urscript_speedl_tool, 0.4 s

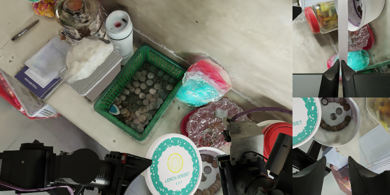R 186 555 -25, -2 96 29, 99 -3 17, 37. L -5 578 16, 85 51 -16, -49 86 10, 2. Camera 795, -1 95 30, 100 1 0

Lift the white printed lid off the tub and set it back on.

speedl(in_tool([0.000, 0.001, 0.000, 0.00, 0.00, 0.00]), a=5) # right
rq_move(144) # right
speedl(in_tool([-0.005, 0.028, 0.133, 0.47, 0.00, 0.00]), a=5) # left
rq_move(255) # left
